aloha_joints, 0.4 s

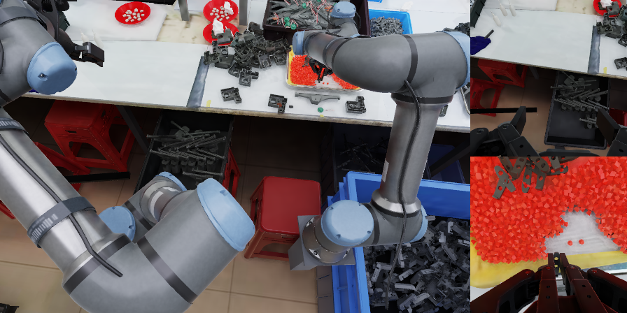R joints -87 -125 -87 -58 90 16, 681 -402 50, -1 0 -100, -24 -97 0, 10. L joints -46 -54 -110 -84 71 40, 375 364 440, 49 1 -87, -1 -100 -1, 88. Camera -187 -14 943, 48 0 -88, -3 -100 -1
[-0.806, -0.938, -1.913, -1.469, 1.237, 0.697, 1.00, -1.517, -2.189, -1.514, -1.012, 1.575, 0.280, 0.11]

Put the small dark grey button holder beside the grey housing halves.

[-0.806, -0.938, -1.913, -1.469, 1.237, 0.697, 1.00, -1.511, -2.186, -1.514, -1.013, 1.575, 0.285, 0.00]
